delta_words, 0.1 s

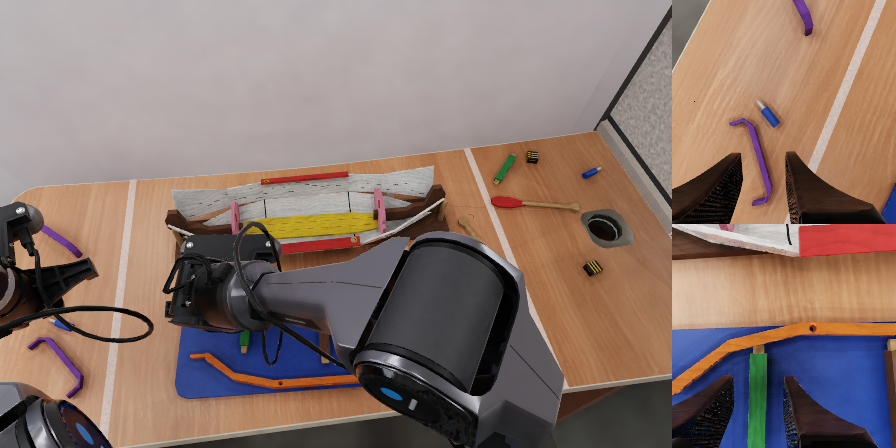R -126 610 267, 1 94 34, 100 -1 1, 32. L -361 524 231, -24 94 25, 84 7 54, 28. Camera 646, 0 83 56, 100 0 0

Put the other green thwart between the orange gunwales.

R right 16 up 31 away 10 tipaway 1 cw 1 tipleft 1 open 3 L right 0 tipaway 0 open 1
